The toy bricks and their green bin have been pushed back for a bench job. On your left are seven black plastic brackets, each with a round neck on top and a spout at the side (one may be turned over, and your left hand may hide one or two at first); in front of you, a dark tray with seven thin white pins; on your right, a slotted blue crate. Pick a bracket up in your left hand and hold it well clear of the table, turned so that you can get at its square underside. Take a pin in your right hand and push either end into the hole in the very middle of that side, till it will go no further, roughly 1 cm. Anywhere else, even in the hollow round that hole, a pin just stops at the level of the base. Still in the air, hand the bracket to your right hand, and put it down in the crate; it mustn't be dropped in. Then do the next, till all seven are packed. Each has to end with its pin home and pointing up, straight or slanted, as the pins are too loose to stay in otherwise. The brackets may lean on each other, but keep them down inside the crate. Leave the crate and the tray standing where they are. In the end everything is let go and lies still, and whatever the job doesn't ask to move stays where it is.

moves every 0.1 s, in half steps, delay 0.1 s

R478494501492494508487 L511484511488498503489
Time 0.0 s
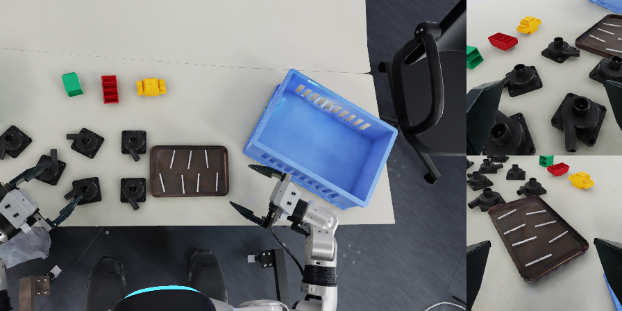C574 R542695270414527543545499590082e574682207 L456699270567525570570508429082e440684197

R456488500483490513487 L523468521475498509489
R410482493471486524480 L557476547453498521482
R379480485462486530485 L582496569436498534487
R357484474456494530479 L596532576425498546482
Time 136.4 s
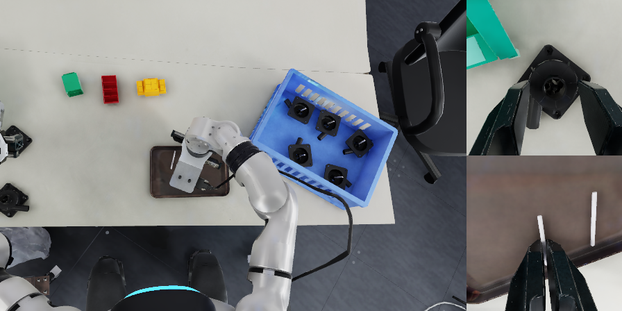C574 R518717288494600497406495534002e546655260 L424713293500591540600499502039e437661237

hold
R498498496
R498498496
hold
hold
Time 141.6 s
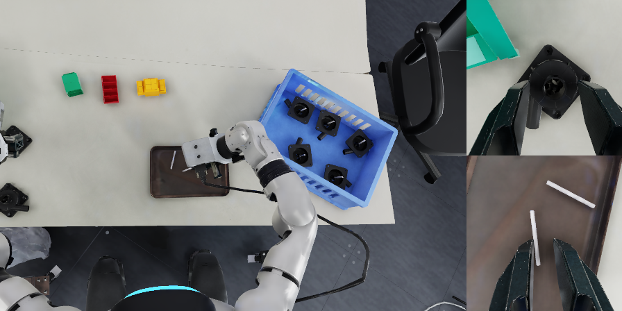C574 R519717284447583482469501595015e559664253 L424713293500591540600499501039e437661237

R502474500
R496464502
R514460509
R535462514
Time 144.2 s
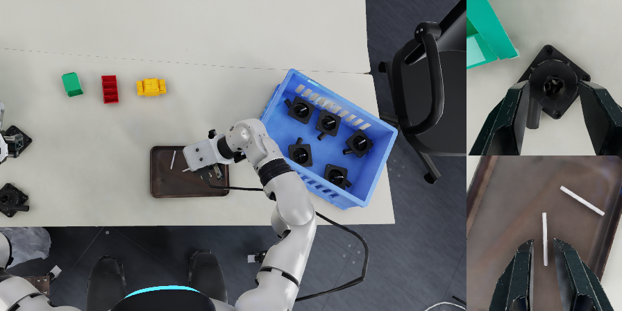C574 R519716282448582477461501592015e558664254 L424713293500591540600499501039e437661237

R504512494
R504510494
R504510496
R504508496
R504508494
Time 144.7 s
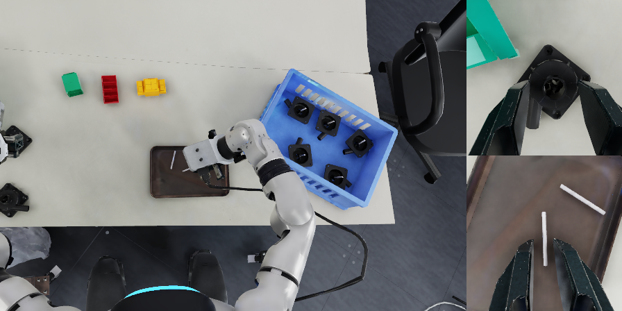C574 R519717282448582477461501592015e558664254 L424713293500591540600499501039e437661237

R504506496
R502506496
R502506498
R502504498
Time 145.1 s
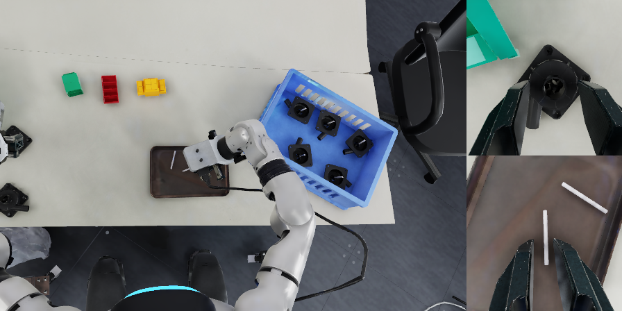C574 R519717282448583477460500592015e558664254 L424713293500591540600499501039e437661237

R502504498
R500504498
R500504498
R502504498
R500504498
R500502498
R502504498
R500502496
R500502498
R502504498498500500485 L500500500500500500461
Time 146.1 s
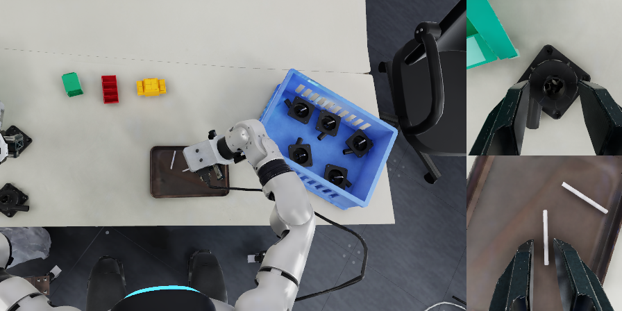C574 R519717282449583477460500592015e558664254 L424713293500591540600499501039e437661237

R502504498498500500485 L500500500498500500461
R504504494 L500500500500500500475
R504504494 L496502498498500500483
R504504494 L496502498500500500484
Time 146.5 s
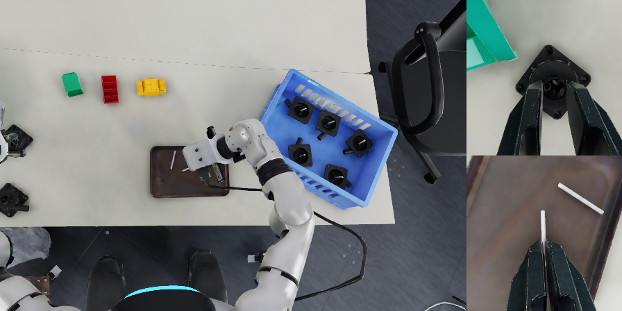C574 R519717283448583478461499592001e558664254 L425713293501592540600499501017e437661237

R504502494 L496500498500498500484
R502502494
R502502496
R500498494
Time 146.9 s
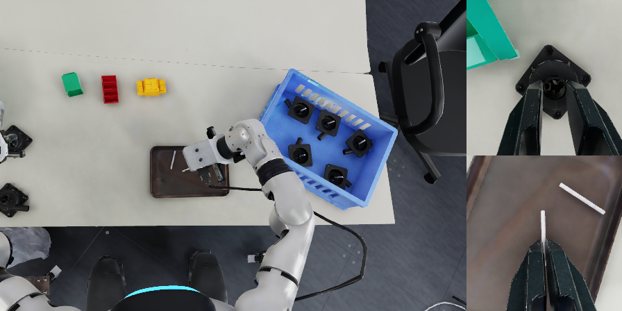C574 R519717283448583478460500592001e558664254 L424713293500592540600499502017e437661237

R498494492
R496482492 L500478500
R494472498 L500458500
R486452501520498505500 L524440499507504474490
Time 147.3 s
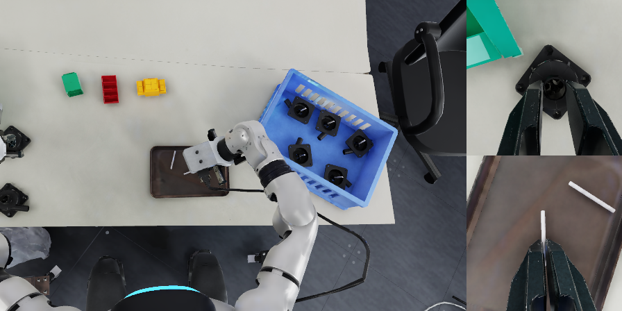C574 R521717280451584475460504592001e561662252 L423710293499592540600500503017e436660236

R476432507537494510500 L550436497515510451490
R467420508561490513500 L574440496520514433490
R459420510575486514500 L590448497522516427490
R461420512585486517500 L598448498522516425490
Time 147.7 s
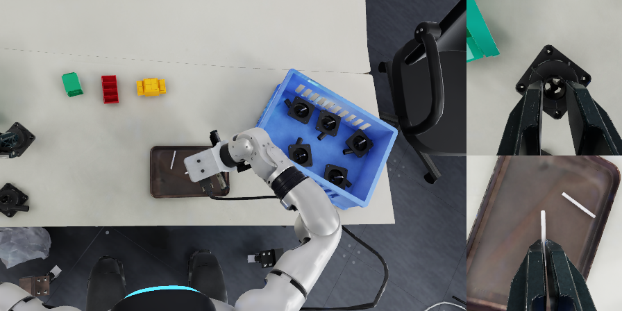C574 R520708281449586498459478588001e569656248 L433701291531583546594467496017e433658233

R459420512587484517500 L598442500524514423490
R463420512587486517500 L598440500524514423490
R465420512589486515500 L596438499524514423490
R469418512589484515500 L598436500524516423490
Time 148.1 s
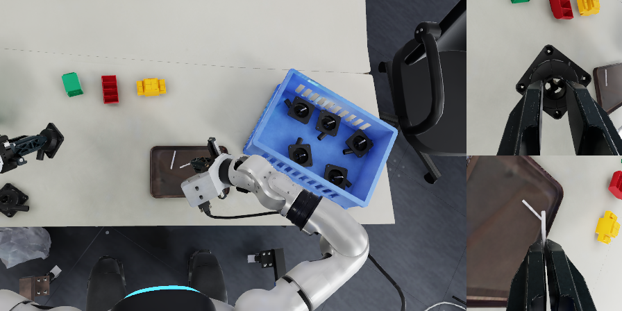C574 R516697282443575535456437564001e577651241 L449693290566555551570430484017e432662229

R471416510589484515500 L596436497524514423490
R473414511589484515500e518508473 L593438493524514423490
R473414509589484515500e513516477 L589436493524512423490
R473402513593484515500 L587434491524512423490
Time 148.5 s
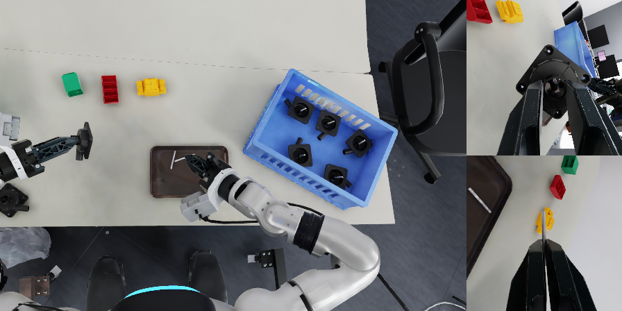C574 R513688283435547560458412523001e580651236 L466686288586514548531410471017e434670227

R475396513595484515500 L585434491524512423490
R478404507591486515500 L583434489524512423490
R478412501589486515500 L581436487522510425490
R476418497591488513500 L563446486517508439490
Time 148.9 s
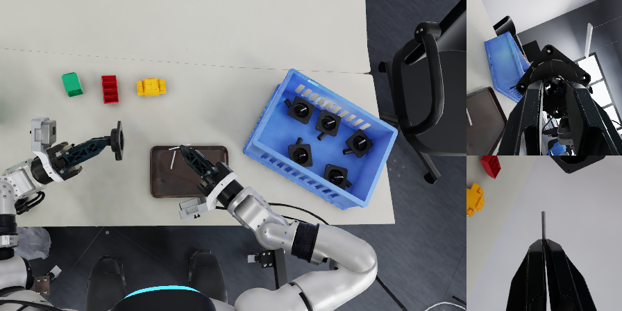C574 R510674285428507569465410473001e580656235 L482676286585468541486410459017e442680227

R476426495592490511500 L549454487515506451490
R472444490580492510500 L529468492510502469490e538526500
R474460493568494508500 L520478493507502478490e530520500
R472478492544496504500 L508488494505502490490
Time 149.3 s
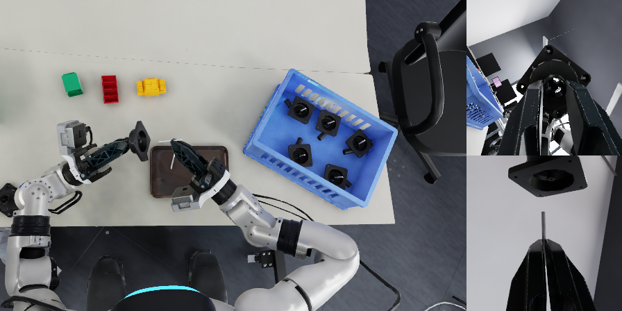C574 R505666285426472562472429435001e576664238 L488671285576447537466418454017e448686227

R470490494526496501500 L506494496
R478490495514498501500 L504496496
R488486497510498501500e494512500 L504496496
R496482498508498502500e500506496 L504494496
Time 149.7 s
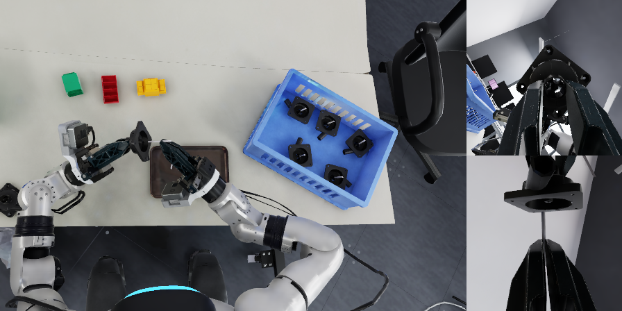C574 R502667285426467559472435429001e573669240 L488671285576446537465419454017e450686227

R496482498506496502500 L506494496
R496480496506496502500 L504494498
R496482496506496502500
R498484496506498504500
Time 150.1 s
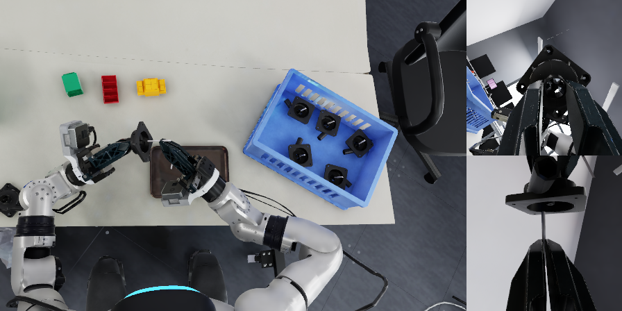C574 R502666285426466558473436428001e573670239 L489670284576446536464419453017e450686227

R498490498
R498494498
hold
hold
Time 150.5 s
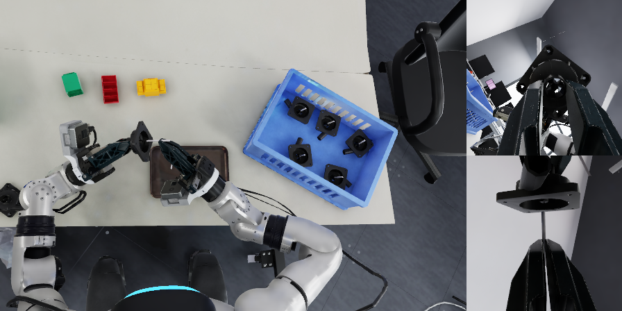C574 R501665284426464557474437427001e572670239 L489670284576445536463419453017e450686227

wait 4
R500504500
R500506498
R496508500
R490508499
R492508500
R498506500
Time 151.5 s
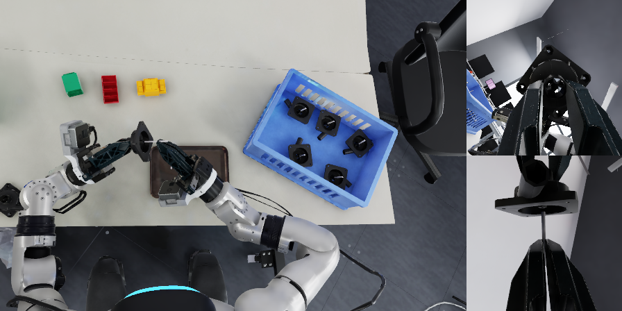C574 R500666284426463557475437426001e572671240 L489670284575445536463420453017e450686227

R498504500
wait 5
R494502500
R490504499
R488504501
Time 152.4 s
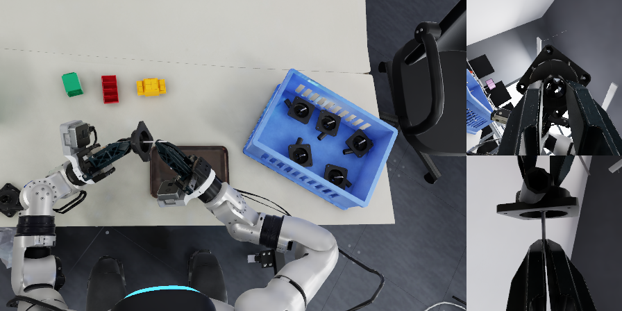C574 R499667284426464557474437427001e571671240 L489670284576445536463419454017e450686227

R488504499
R492502500
hold
hold
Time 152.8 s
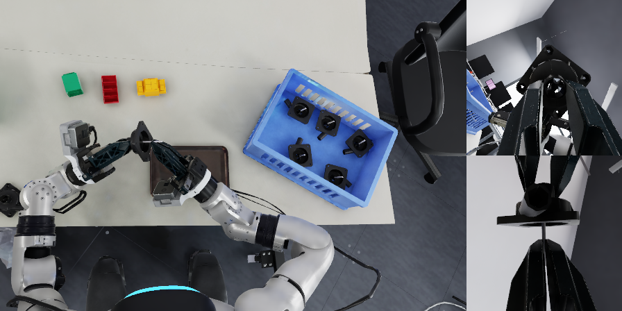C574 R498667284426464557474437427001e570672241 L489670284575445536463419453017e450686227

hold
R498500500500498500514
R498500500500498500514
R500500500498500500509
hold
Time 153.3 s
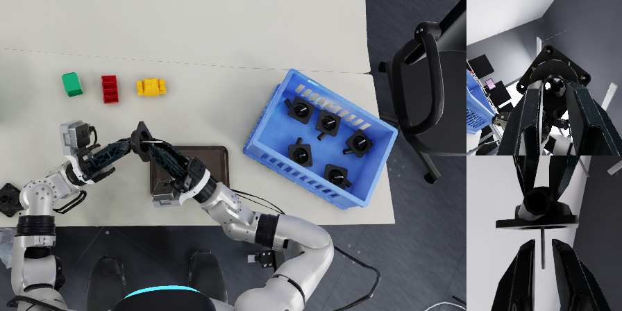C574 R497667284425464556474437426014e570672241 L489670284576445536463419454017e450686227

hold
hold
R502500500485492487512
R502500500471484474512
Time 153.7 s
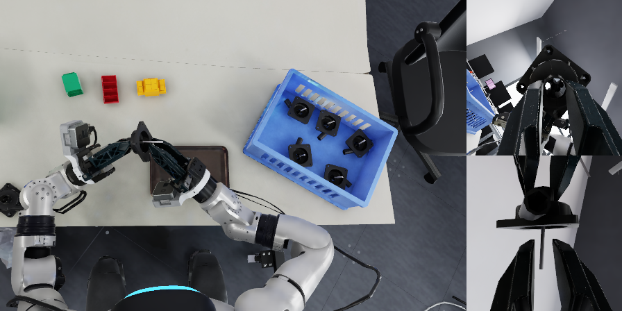C574 R498667284424467557473437427019e571668241 L489670284576445536463419454017e450686227

R498502498442478467519
R494504494418476465514
R495506490399478472519
R493508486389482480513
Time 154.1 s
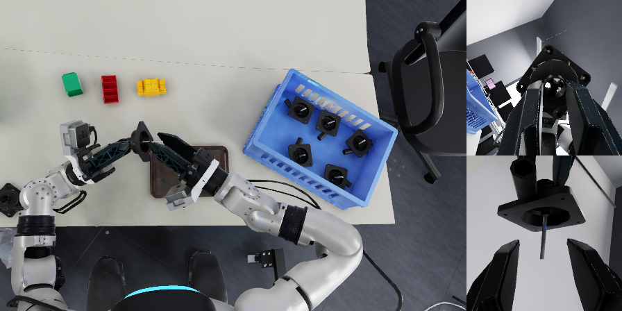C574 R498666285415507552464420453044e576654242 L489670284576445536463419454017e450686227

R495508488386488492518
R500502494388492498513
R502500498388496506519
R500492500389498512513
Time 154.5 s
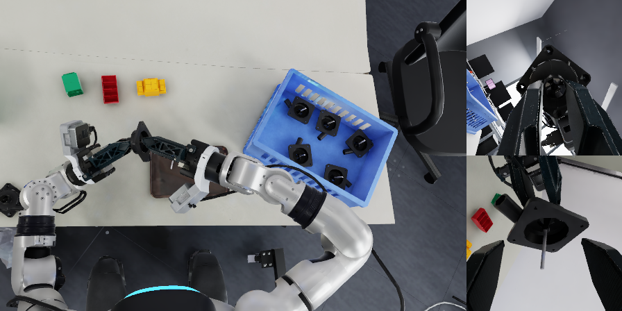C574 R497668283414541529460409510068e573647245 L489670284576445536463419454017e450686227

R502490504391504518506e474522527
R504488506395508522500e477528523
R504482508396514528500
R503480510398520530500
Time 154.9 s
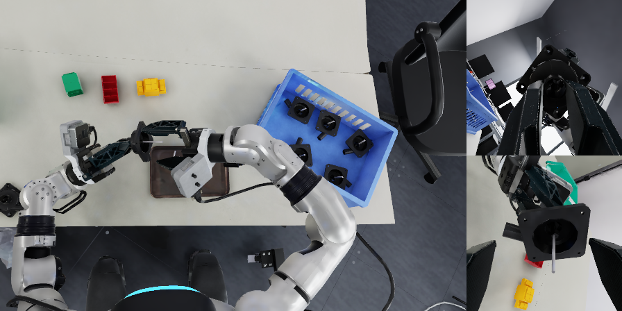C574 R497669283410544504469431566073e569650249 L489670284576445536463419454017e450686227

R501484510398524532500
R500486508400526534500
R500486508402532537500
R500486508404536537500
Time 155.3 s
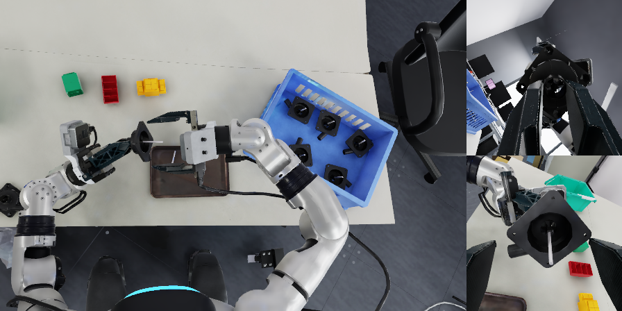C574 R497669284404526497492480598073e569654249 L489670284576445536463419454017e450686227

R498486506414536533500
R498486506424536530500
R498486506441530523500e513520483
R498486504453524517500e511520485
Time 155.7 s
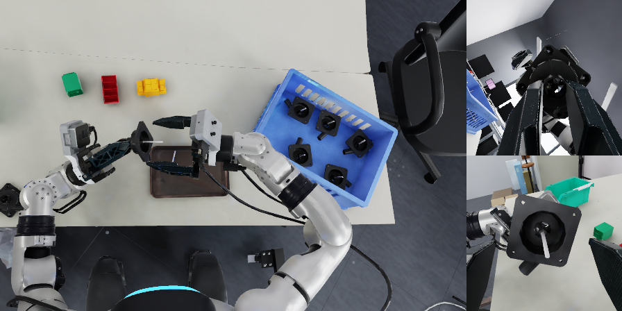C574 R497669284401513508511523597073e571656247 L489670284576445536463419454017e450686227

R492488506475514513500
R484490505492506508500
R484494507
R488498507
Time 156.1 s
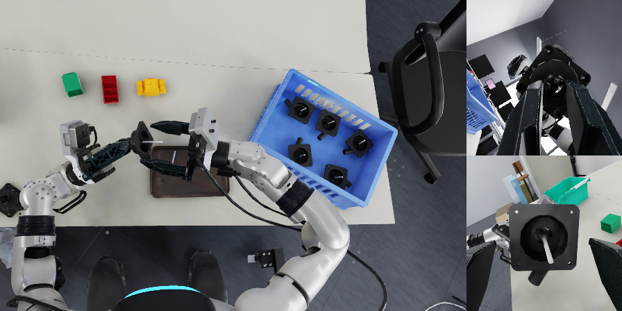C574 R494669283401509514516539591073e571660246 L489670284576445536463419454017e450686227

R494496508
R500496508
R502494506
R502494506
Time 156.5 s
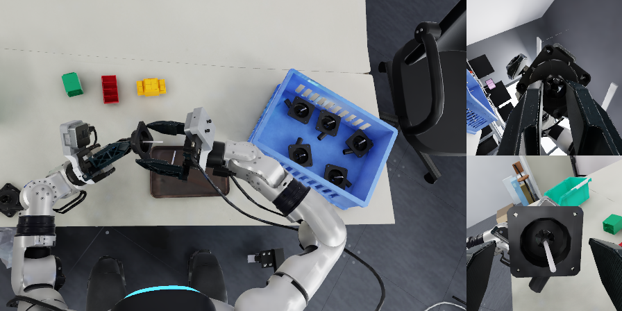C574 R493669284401509514517539591073e571660246 L489670284576445536463419454017e450686227

R502494506
R502494506
R502494506
R500494504
R500496502
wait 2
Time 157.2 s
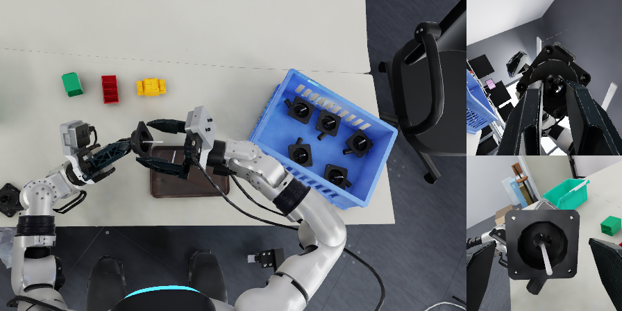C574 R493668284402509515517538591073e571660246 L489670284576445536463419454017e450686227

hold
hold
R500500500500500500460
R500500500500500500460
R500500500500500500460
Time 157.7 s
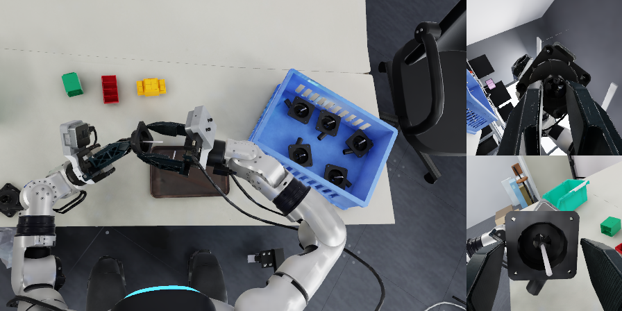C574 R493668284402509515517538591053e571660246 L489670284576445536463419453017e450686227

R500500500500500500460
R500500500500500500460
R500500500500500500460
hold
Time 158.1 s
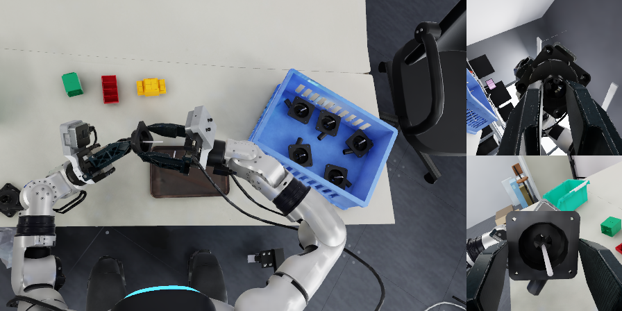C574 R493668284402509515517538591053e571660246 L489670284576445536463419453017e450686227

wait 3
L500500500500500500524
L500500500500500500524
R514494501 L484514491500500500518
R528488500 L469526484
R560490509493506488490 L447542475493496518500
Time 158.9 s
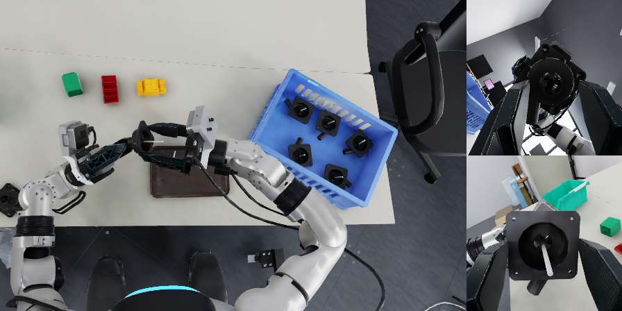C574 R495668285402509515518537591053e572659246 L487670283575444535462420453039e449686226

R579496514485512477490 L436548470488492535500
R603510524478522465490 L424546464483488557500
R616520531474526460490 L420542463480484569500
R628530535472532456490e520464471 L416536463480484575500
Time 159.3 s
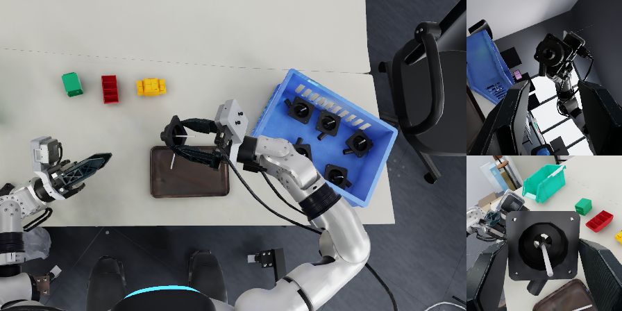C574 R513668289408530525536539585053e577650240 L473681277586475545494408461039e438681217

R634538534471536454490e511472479 L418530465480484575500
R640542532473538450490 L416528467480484577500
R645544530473542448490 L416528469480482577500
R645552528473544450490 L413526471482484577500
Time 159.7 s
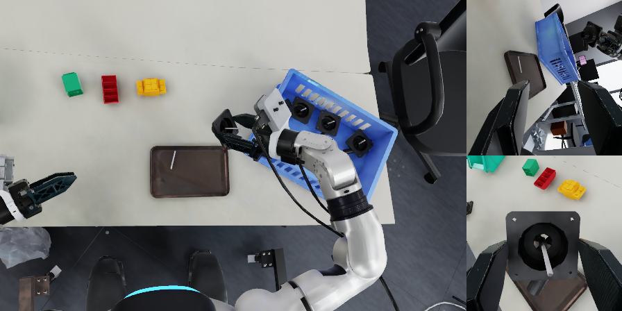C574 R536673295427558537563536569053e579645238 L459689269582525552542412477039e429669207

R649562526473546450490 L411526473482484579500
R647570526473546448490 L407526473481484581500
R643576524473546448490 L404526471481484581500
R629582521473542448490 L402526470481486581500
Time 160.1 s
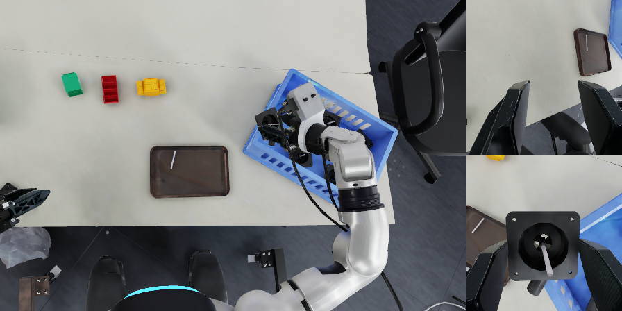C574 R558682301458580542586522545053e577643241 L444695263555566550579440492039e426660201

R619582519475540449490 L400528470481486583500
R580580510478530459490 L409526475484486577500
R548576503482524467490 L421524478486488569500
R512564497487514479490 L443520487489490553500
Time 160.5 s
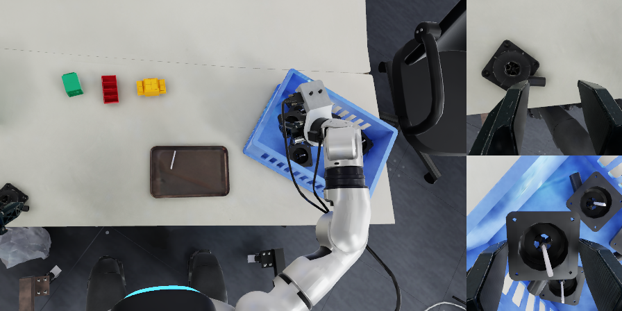C574 R570696304485592536596505528053e572647247 L430701258517588544598481502039e425656199

R494558494493510488490 L458520492492492542500
R486544495498506496490 L476514493495494522500
R484538497 L484506495497496510500
R492530500 L488500497500496504500
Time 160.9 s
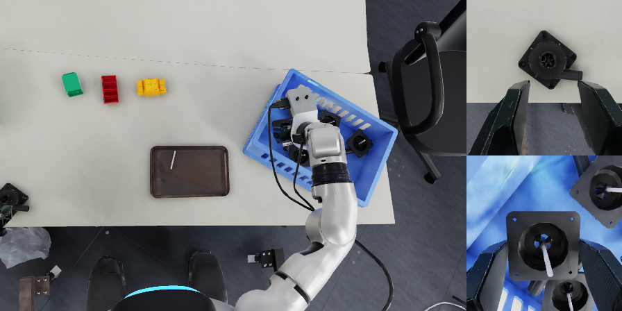C574 R569705303491594534597500524053e570651248 L427704257501591541600497503039e425656199

R498526498 L488500497
R502520498 L488498499
R504516496 L488498499
R504510498 L490498499
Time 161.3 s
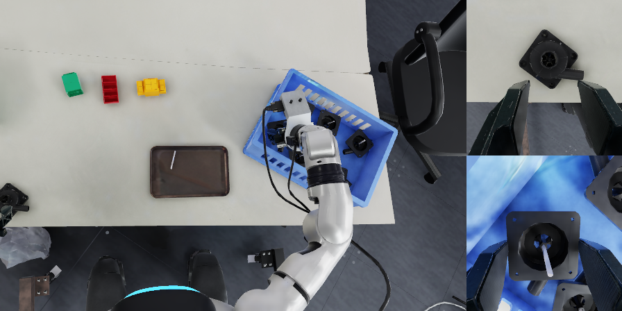C574 R567708304491593534597500525053e570653249 L426704257500591540600498504039e425656199

R506506496 L494498500
R506504496 L496496502
R506504496
R506504496
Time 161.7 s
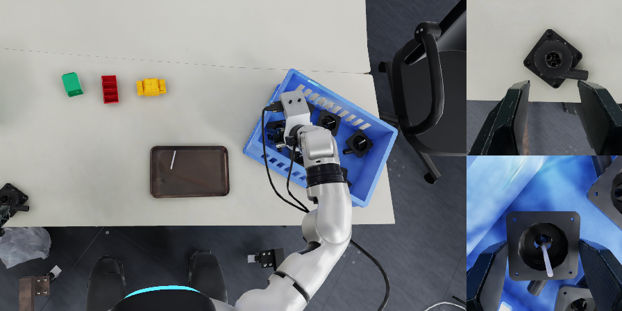C574 R567709304491593534597500525053e570654249 L425704257499591541600499505039e425656199

R506502496
R504502496
R504502498
R502502498
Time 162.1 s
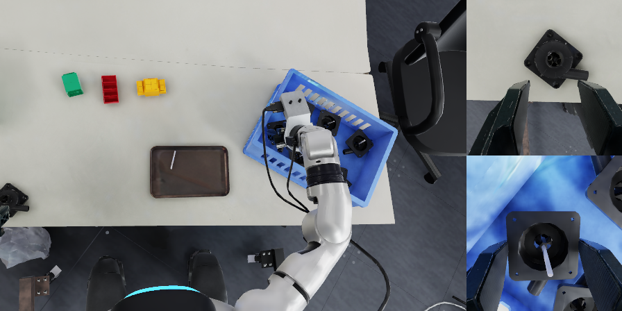C574 R568709304491594534597500525053e570654249 L425703257499591541600499505039e425656199

R504502498
hold
hold
R502500498498500500514
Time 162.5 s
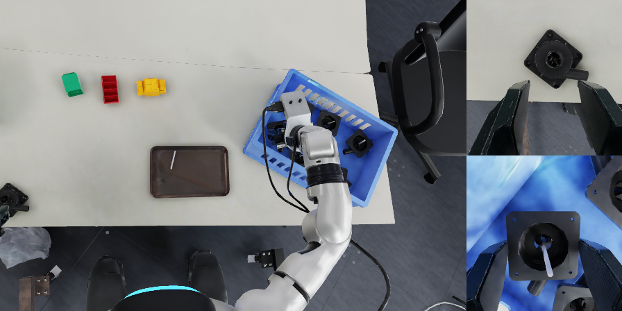C574 R568709304491594534597500525053e570654249 L425703257499591541600499505039e425656199

R502500498498500500511
R502500498498500500508
R496498504
R496498504
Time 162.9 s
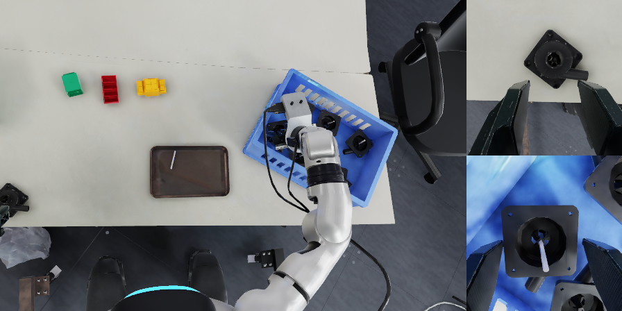C574 R568710303491594533597501524063e570654249 L425703257499591541600499505039e425656199

R498498504
R498488504
R500480502
R500468498
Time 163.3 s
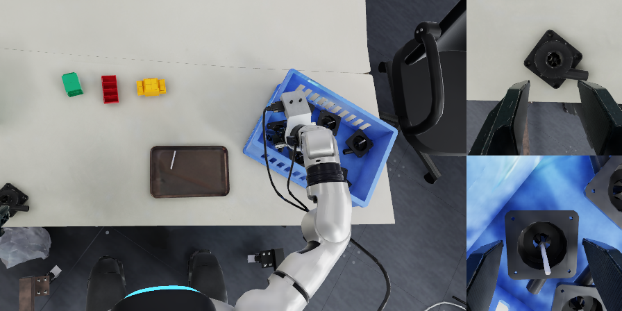C574 R568708304491594534597501524063e570653249 L425703257499591541600499505039e425656199

R502458496
R500438492500492500500
R501422488500484498500
R481418483500456496500
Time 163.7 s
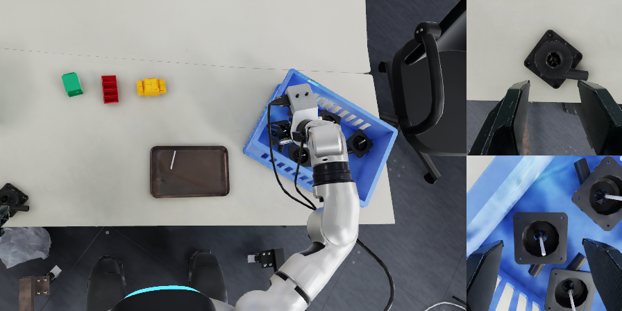C574 R568696304489593535596500528063e571647248 L425703257499591541600499505039e425656199

R459424478498432494500
R441448475499416488489
R429470476499414486489
R419492479499412484482
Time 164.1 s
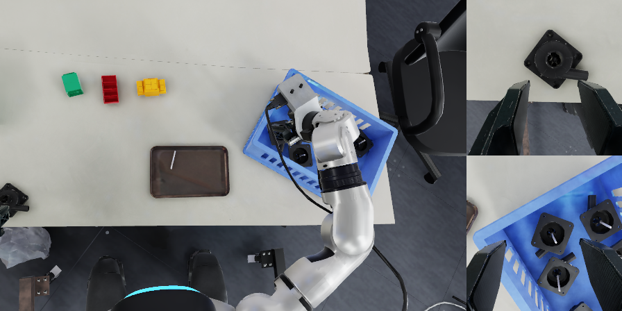C574 R559684301478593529574496567053e571640247 L425703257499591541600499505039e425656199

R417500483499414484487
R417514485501412484481
R419522485501414484487
R421530486503414484481
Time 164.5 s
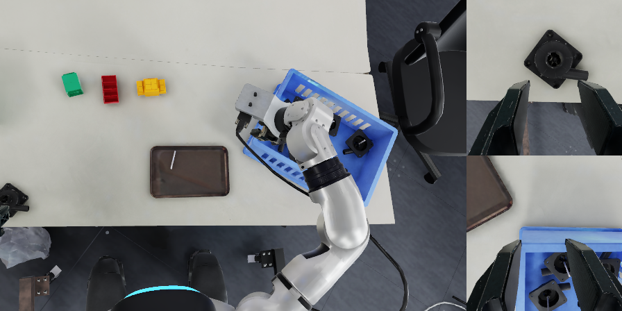C574 R544685299474595516529492595029e568639249 L425703257499591541600499505039e425656199

R421536486503414486487
R423542486503414486493e464532530
R429548486503416486500
R429548488507416488500
